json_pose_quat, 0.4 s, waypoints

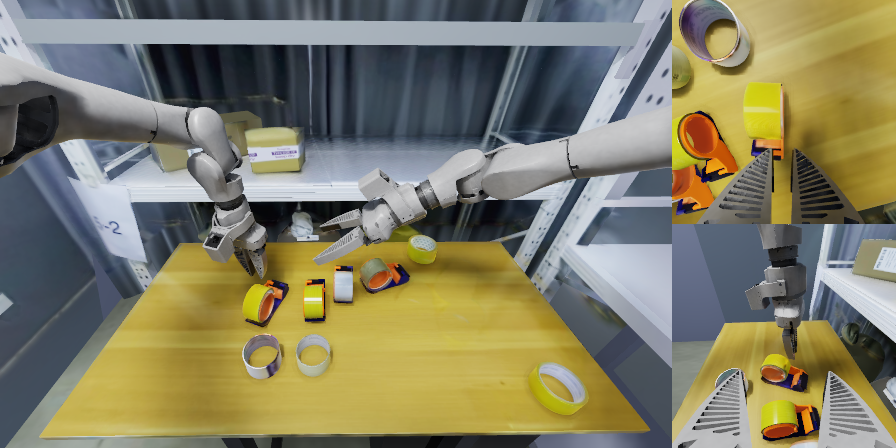R 543 61 249, 7 84 -54, 100 -7 1, 106. L 582 247 113, 13 -5 -99, 32 95 0, 23. Base. Camera 51 28 649, 82 0 -58, 0 -100 0
{"right": {"position": [0.543, 0.061, 0.249], "rotation": [0.322, -0.642, -0.600, -0.352], "gripper": 0.106}, "left": {"position": [0.582, 0.247, 0.113], "rotation": [0.066, 0.161, 0.985, -0.012], "gripper": 0.023}, "base": [0.000, 0.000, 0.000]}

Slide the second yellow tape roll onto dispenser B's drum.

{"right": {"position": [0.543, 0.061, 0.253], "rotation": [0.323, -0.645, -0.597, -0.352]}, "left": {"position": [0.582, 0.247, 0.119], "rotation": [0.069, 0.161, 0.984, -0.014], "gripper": 0.024}, "base": [0.000, 0.000, 0.001]}
